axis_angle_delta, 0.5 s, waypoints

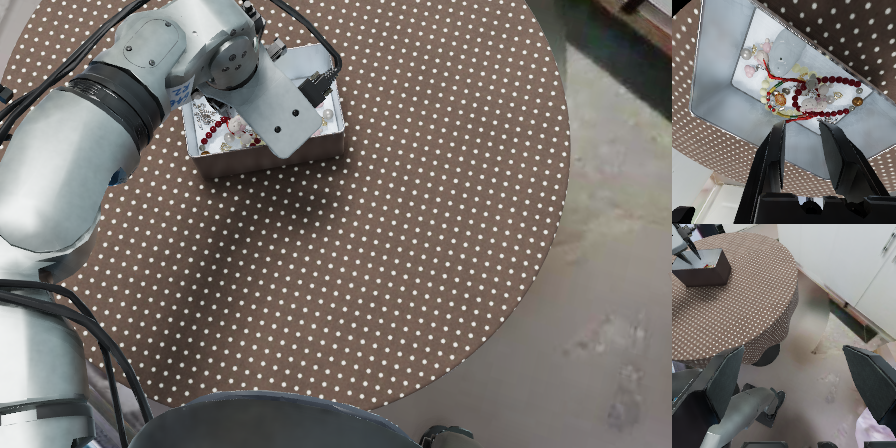R 156 -277 192, 75 35 -56, 36 -93 -10, 82. L 379 139 65, 13 0 -99, -78 62 -10, 27. Camera 103 7 718, 25 4 -97, 16 -99 0

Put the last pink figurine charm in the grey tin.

right position: 0.0 0.0 0.0
left position: -0.2 -0.2 4.9; rotation: -0.94 0.33 0.10 0.7; gripper: 4.5
